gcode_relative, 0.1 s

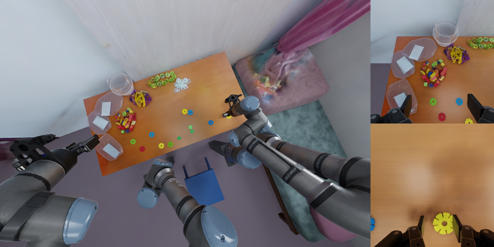R 283 -362 26, 0 0 -100, 0 -100 0, 49. L 369 369 422, 48 1 -88, 1 -100 -1, 88. Camera 249 -14 890, 9 -3 -100, -35 -94 -1

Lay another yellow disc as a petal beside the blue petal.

T1 G91 G1 X0.4 Y0.7 Z0.5 A0.0 B0.0 C0.0 S48.2
